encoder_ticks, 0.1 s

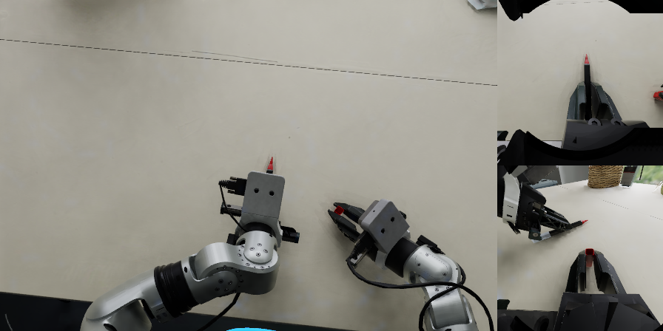R joints -23 -43 28 16 33 0 40, 314 -87 23, 51 79 -34, 84 -55 0, 10. L joints -42 17 -47 -4 -72 29 72, 326 19 13, 76 -1 -65, -3 -100 -1, 9. Camera 69 6 939, 31 5 -95, 15 -99 0
1790,1555,2362,2225,2424,2047,2504,10,1571,2242,1508,1999,1230,2383,2867,9

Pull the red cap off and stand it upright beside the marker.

1790,1556,2362,2226,2424,2046,2504,36,1571,2242,1508,1999,1230,2383,2867,38
